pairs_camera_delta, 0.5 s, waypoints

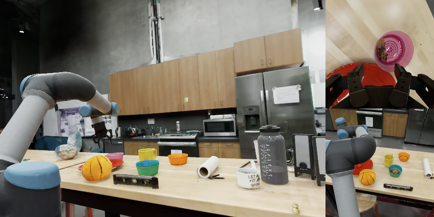R -390 245 1274, 29 96 4, 88 -28 39, 57. Camera 274, -8 -100 5

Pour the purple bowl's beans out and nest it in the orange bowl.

position x=+1 y=+6 z=+0 rotation rx=-0.5 ry=+0.0 rz=-0.1 grip=+1
